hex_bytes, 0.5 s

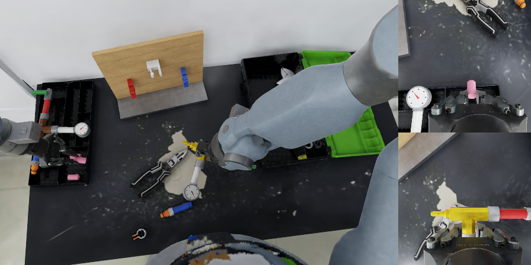R 9 848 232, -28 95 13, 91 31 -28, 24. L -363 868 228, 37 93 -1, -1 0 -100, 15. Camera 940, 0 94 34, 100 0 0

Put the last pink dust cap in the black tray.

800800800800800800FFF6A583887481F7B97BFFFF
